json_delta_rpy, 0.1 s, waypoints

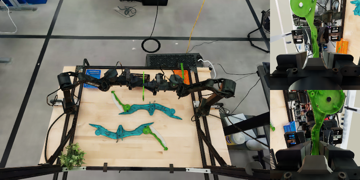R 106 -47 215, 2 100 0, 4 0 100, 16. L 138 -25 215, -1 -100 6, 4 -6 -100, 39. Camera -299 12 1035, 42 0 -91, 1 -100 1

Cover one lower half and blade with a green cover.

{"right": {"position": {"x": 0.3, "y": -0.2, "z": 0.4}, "rotation": {"roll": -0.1, "pitch": -0.3, "yaw": -0.1}, "grip": 0.00}, "left": {"position": {"x": 0.0, "y": -4.1, "z": 0.4}, "rotation": {"roll": 0.1, "pitch": -0.3, "yaw": 0.1}, "grip": 0.50}}
